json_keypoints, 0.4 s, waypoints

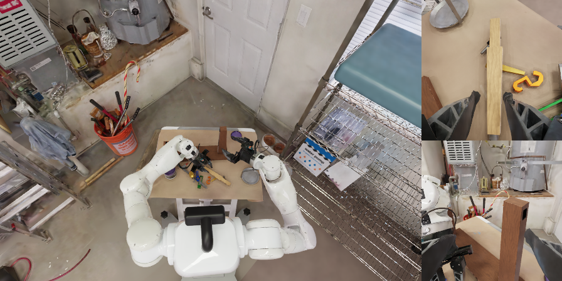R 472 -121 268, 67 68 -30, 71 -70 -1, 85. L 431 -21 45, -18 -54 -82, -79 58 -21, 35. Camera -99 3 1283, 50 -3 -86, -3 -100 2
{"right": {"points": [391.9, -202.5, 304.0, 434.6, -84.0, 268.5, 509.2, -157.1, 267.8]}, "left": {"points": [451.9, 43.1, 143.8, 409.1, -5.6, 39.2, 452.3, -37.1, 50.4]}}

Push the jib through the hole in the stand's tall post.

{"right": {"points": [391.9, -202.4, 304.0, 434.5, -83.8, 268.6, 509.2, -156.9, 267.9]}, "left": {"points": [444.5, 27.3, 119.3, 401.5, -22.0, 15.2, 443.3, -53.6, 26.7]}}
